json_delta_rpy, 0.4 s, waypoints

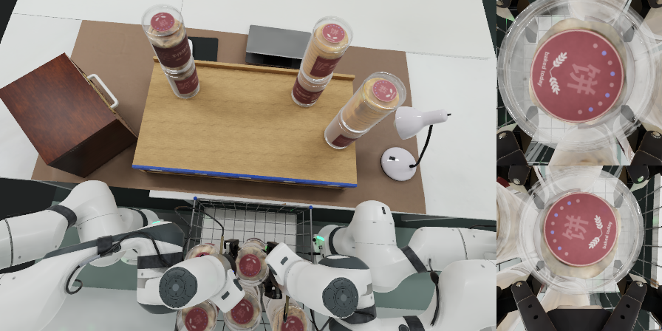R -92 -87 160, 2 34 -94, 100 0 2, 85. L -92 -9 157, 3 -33 -94, -100 -1 -3, 84. Camera 2 -1 970, 27 -2 -96, 8 -100 4

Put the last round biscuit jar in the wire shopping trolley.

{"right": {"position": {"x": -3.0, "y": -2.8, "z": -0.2}, "rotation": {"roll": 2.1, "pitch": 1.7, "yaw": 0.1}, "grip": 0.86}, "left": {"position": {"x": -2.1, "y": -7.0, "z": 3.9}, "rotation": {"roll": -1.1, "pitch": 2.4, "yaw": -0.1}, "grip": 0.85}}
